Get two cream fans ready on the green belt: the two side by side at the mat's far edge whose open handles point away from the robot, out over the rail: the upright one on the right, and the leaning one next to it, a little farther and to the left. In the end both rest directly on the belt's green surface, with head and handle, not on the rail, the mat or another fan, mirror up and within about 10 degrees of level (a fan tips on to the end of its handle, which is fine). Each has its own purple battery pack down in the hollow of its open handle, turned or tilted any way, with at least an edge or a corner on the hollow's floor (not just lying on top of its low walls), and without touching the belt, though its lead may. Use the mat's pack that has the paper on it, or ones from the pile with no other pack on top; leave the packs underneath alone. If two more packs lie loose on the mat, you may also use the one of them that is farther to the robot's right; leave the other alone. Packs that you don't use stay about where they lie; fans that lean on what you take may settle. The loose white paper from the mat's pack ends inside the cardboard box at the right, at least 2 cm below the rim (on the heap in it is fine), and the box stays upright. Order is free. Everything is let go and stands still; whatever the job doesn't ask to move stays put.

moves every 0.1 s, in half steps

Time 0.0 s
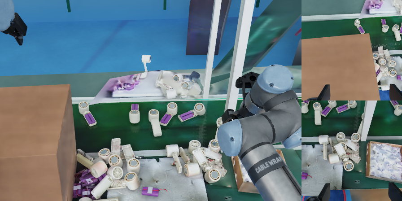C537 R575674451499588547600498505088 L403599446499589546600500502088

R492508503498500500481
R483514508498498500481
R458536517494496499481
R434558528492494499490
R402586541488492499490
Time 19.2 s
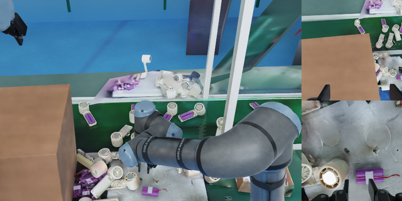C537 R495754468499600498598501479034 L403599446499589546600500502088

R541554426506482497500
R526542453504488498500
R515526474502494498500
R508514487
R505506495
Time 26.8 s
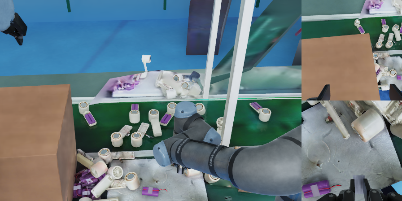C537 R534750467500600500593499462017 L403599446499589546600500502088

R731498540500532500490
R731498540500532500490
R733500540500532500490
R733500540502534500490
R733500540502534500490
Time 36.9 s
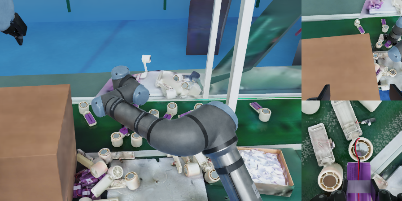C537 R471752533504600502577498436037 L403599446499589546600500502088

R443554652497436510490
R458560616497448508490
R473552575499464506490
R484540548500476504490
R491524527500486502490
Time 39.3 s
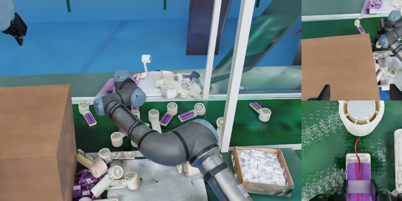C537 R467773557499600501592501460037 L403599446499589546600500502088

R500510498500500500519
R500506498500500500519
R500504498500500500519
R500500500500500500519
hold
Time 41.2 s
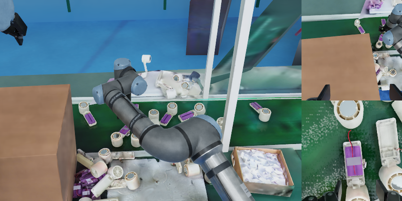C537 R467754550497600498586501449056 L403599446499589546600500502088

R479402308491544507488
R476432284491544509490
R476454267491544507494
R476466259491544509500
R477472257491542507500
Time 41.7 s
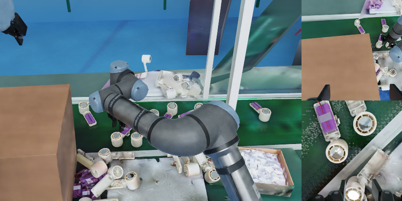C537 R463743523493600495574502432044 L403599446499589546600500502088

R477476257491540507500
R477482257491542507500
R477490257491542509500
R438514291491538507500
R402536325493532507500
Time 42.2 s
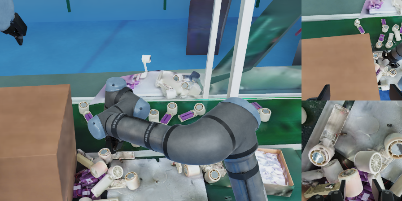C537 R457741484487599492556501417044 L403599446499589546600500502088

R370554376495522505500
R351564418498514504500
R363574449498508502500
R383584470
R411576483
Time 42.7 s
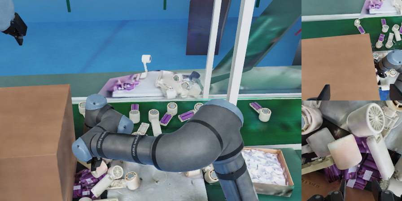C537 R440750472485598492549500413044 L403599446499589546600500502088

R437570488
R461550493
R476532495
R486518496
R492508499
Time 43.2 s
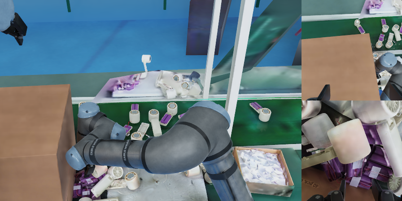C537 R432758471485598491549500413044 L403599446499589546600500502088

R496504500
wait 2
R502496500
R502494500
R502494500
R502494500
R502494500
R502494500
R502496500
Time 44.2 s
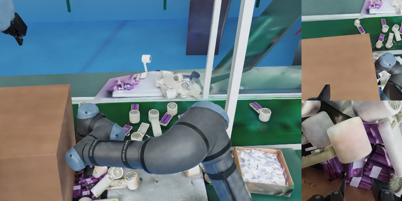C537 R432759471485598491549500413044 L403599446499589546600500502088

R500496500
hold
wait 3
R498512502
R496526503
R491542505500504500500
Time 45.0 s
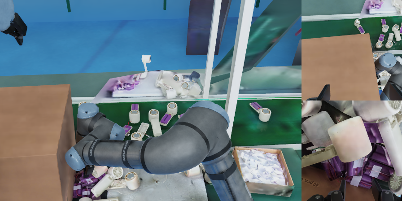C537 R431759471485598491549500413044 L403599446499589546600500502088

R491560505
R494564503
R496564502
R498560500
R500556500
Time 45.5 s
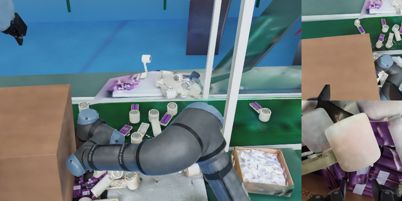C537 R430767471484598492547500412044 L403599446499589546600500502088

R500552498
R500550498
R500538498
R502528498
R500500500
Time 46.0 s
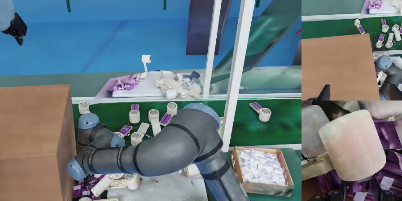C537 R430771471484598492547500412044 L403599446499589546600500502088

hold
R504492497
R504492497
R504492497
R502494498
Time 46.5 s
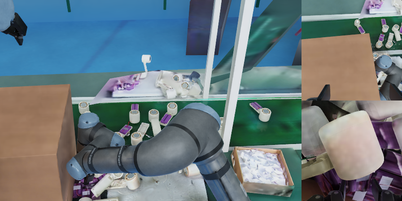C537 R430771471484598491547500412044 L403599446499589546600500502088

R502498498
hold
hold
hold
R504502498502500500460
R504504500502500498460
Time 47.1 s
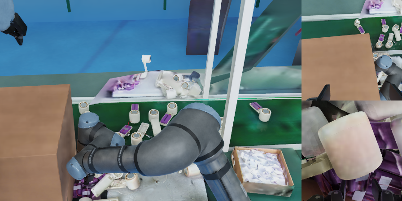C537 R431770471485598492547500412044 L403599446499589546600500502088

R506504501502500498460
R506504503502500496490
R506504503502500496465
R508506503502500496467
R508506503502500496468
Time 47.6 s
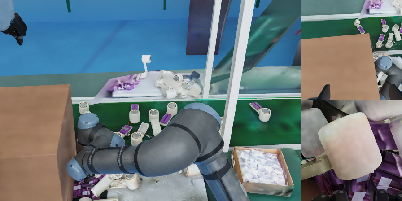C537 R431770471486599493547501412033 L403599446499589546600500502088

R500500500500500500468
hold
R498498500
hold
R500498500500500500514
R502498502500500498511
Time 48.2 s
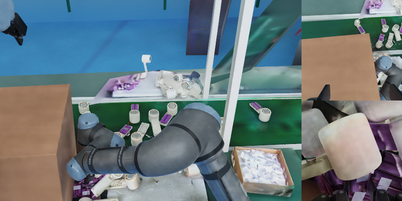C537 R431770471486599493547501412033 L403599446499589546600500502088

R504496502500500496511
R503496504500502496511
R502498504500502496511
R500500504
R500504504
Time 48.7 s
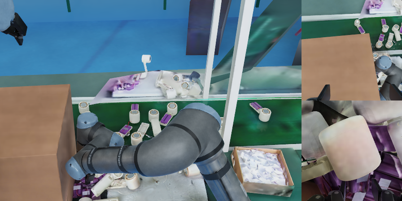C537 R432770472488599493547500412043 L403599446499589546600500502088

R500506502
R500510502
R500512502
R498510502
R500510500
R500510500
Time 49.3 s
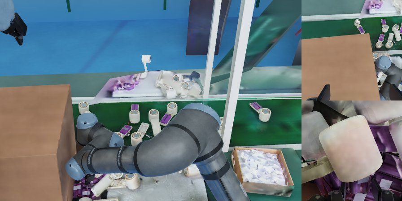C537 R432771472488599493547500412043 L403599446499589546600500502088

R500512500
R500510500
R500512500
R500512500
R500512500
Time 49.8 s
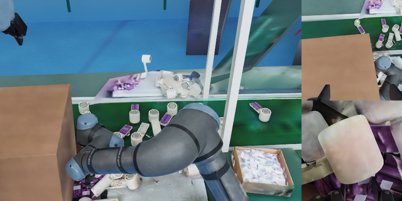C537 R432772472488599494547500412043 L403599446499589546600500502088

R500510500
R500512500
R500512500
R500512500
R500510500
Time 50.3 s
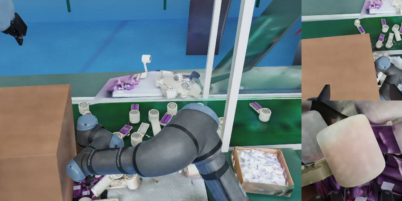C537 R432773472488599493547500412043 L403599446499589546600500502088

R500506500
R500504500
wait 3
R500506500
R500506498
R500506498500500500460
R500504498500500500460
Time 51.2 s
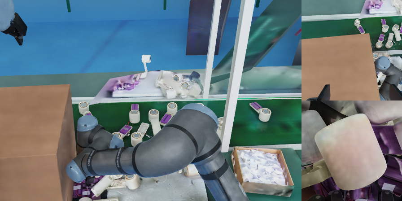C537 R432774472488599493547500412043 L403599446499589546600500502088

R500502500500500500460
hold
R500500500500500500463
R500500500500500500463
R500500500500500500463
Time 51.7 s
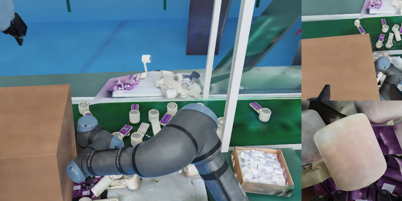C537 R432774472488599493547500412037 L403599446499589546600500502088

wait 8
R497498492
R492498481
R490494469
R489490456
R494482451
R496476451
R501446462497500506490
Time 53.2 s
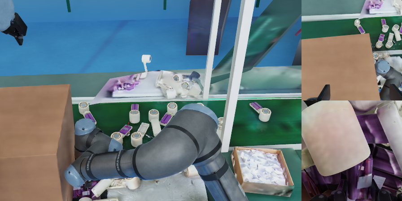C537 R431773466488599493547500412037 L403599446499589546600500502088

R505422472497500510490
R510374483492500515490
R515336492490500519490
R566340502492500517490
R616354510494500513490
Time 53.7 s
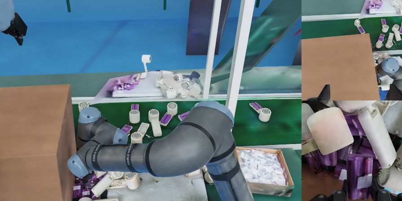C537 R433756463481598490547499412037 L403599446499589546600500502088

R647392550499490508490
R667426585502480502490
R649456635504468498490
R628476673507456495490
R607486702509450495490
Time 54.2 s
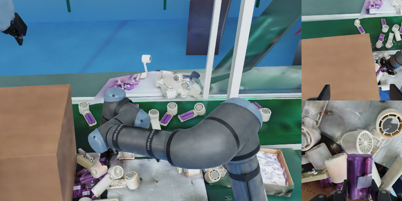C537 R455745478482598488557501418037 L403599446499589546600500502088

R595496719511446493490
R588500726511444491490
R585502730511442491490
R583504732511442491490
R583504732511442491490
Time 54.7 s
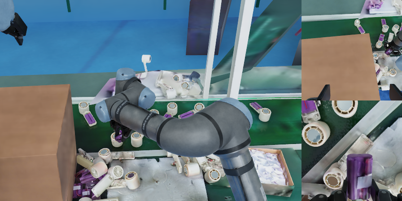C537 R468745511489599490578502438037 L403599446499589546600500502088

R583506732511442491490
R585510732511442491490
R587542698509450493490
R589574664507458495490
R577588610504472497490
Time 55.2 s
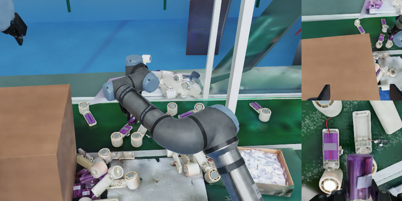C537 R480749543496600493592501462037 L403599446499589546600500502088

R564594568504484498490
R546574538502492498490
R530556520
R519536508
R512522503
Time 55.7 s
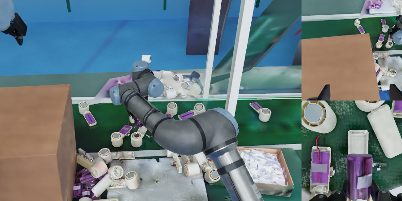C537 R486759549497600494594501466037 L403599446499589546600500502088

R508510503
R504506500
R504502500
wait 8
R499508506
R501518512
R503542523
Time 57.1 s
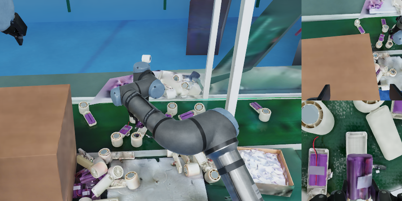C537 R487761550497600494594501466037 L403599446499589546600500502088

R506566533
R506572531
R505572525
R504564517
R503556508
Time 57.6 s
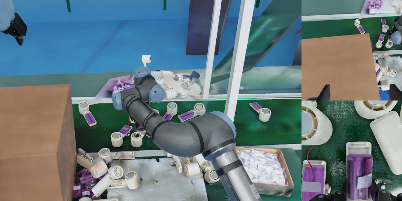C537 R488770554497600494594501466037 L403599446499589546600500502088

R502540504
R500528502
R500520500500500500519
R500512500500500500519
R500510498500500500519
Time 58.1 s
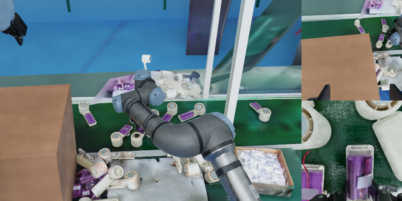C537 R488773554497600494594501467037 L403599446499589546600500502088

R500508498498500500519
R500506498498500500519
R500504498
R500504500
R500506500
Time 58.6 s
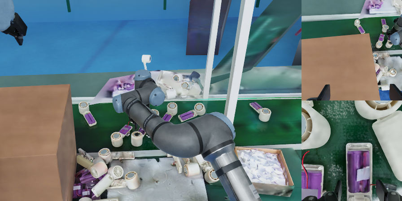C537 R488774554497600494594501467056 L403599446499589546600500502088

R500506500
R500506500
R500504500
hold
hold
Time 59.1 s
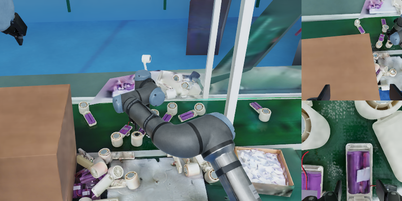C537 R488774554497600493594501466056 L403599446499589546600500502088

R500490500
R500476500
R500440500
R500408500
R473376475502500500532
R447356451502500500532
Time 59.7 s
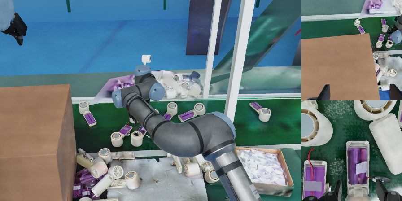C537 R488768554497600493594500466056 L403599446499589546600500502088

R419368424502500500532
R401384405502500500532
R406414408500500500523
R417434418500500500507
R439454438
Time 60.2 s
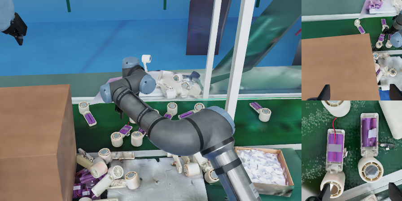C537 R475750542497600493594501466087 L403599446499589546600500502088

R457468457
R473480473
R484486484
R491490491
R495492493
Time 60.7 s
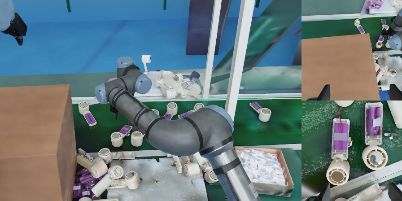C537 R471748538497600493594501466087 L403599446499589546600500502088

R498494496
R498494498
R498494498
R498494498
R498494498
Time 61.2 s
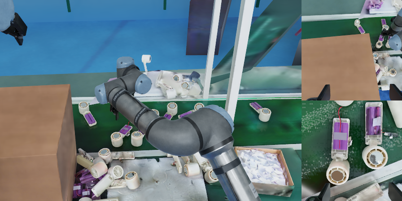C537 R471748538497600493594500466087 L403599446499589546600500502088

R498494498
R498494498
R498496498
R498496500
hold
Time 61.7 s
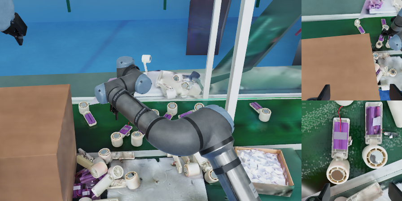C537 R471747537497600493594501466087 L403599446499589546600500502088

hold
hold
hold
hold
hold
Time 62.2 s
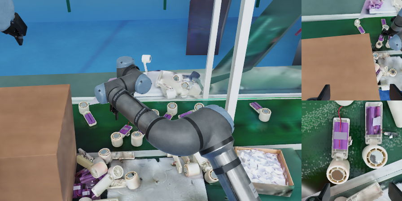C537 R471747537497600493594501466087 L403599446499589546600500502088

done
